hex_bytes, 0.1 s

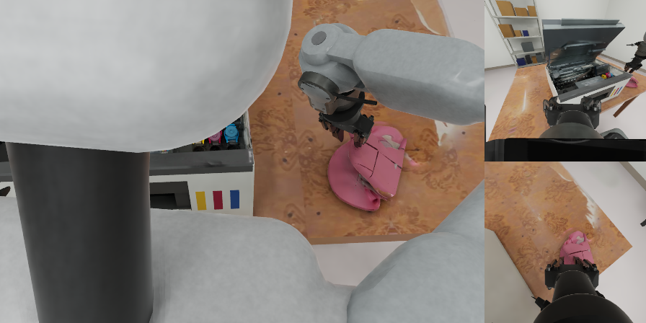R 200 937 620, 22 96 18, 85 -10 -51, 32. L -395 795 455, 31 56 77, 93 -2 -36, 89. Camera 1028, 0 85 52, 100 0 0

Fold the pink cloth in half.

7EF7FA82E800800800A24800800800800800800000
